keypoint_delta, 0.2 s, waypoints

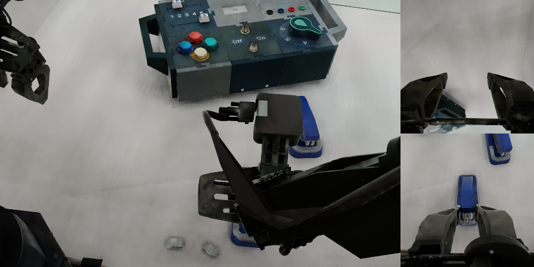R 77 460 248, 5 85 52, 99 1 -11, 23. L -258 404 390, 7 98 17, -90 -2 44, 68. Camera 567, 0 80 61, 100 0 0

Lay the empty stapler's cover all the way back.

R505476533503512478494511480 L500500500500500500500500499
